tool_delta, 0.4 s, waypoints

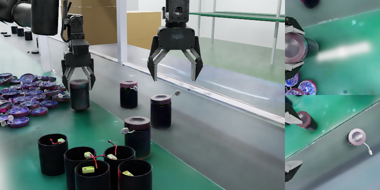R 74 190 731, 0 100 1, 100 0 1, 82. L -206 289 1005, 1 100 0, -95 1 -30, 61. Camera 364, 0 30 95, 100 0 0

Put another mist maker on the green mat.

R500500500500500500501 L501503509499500500492
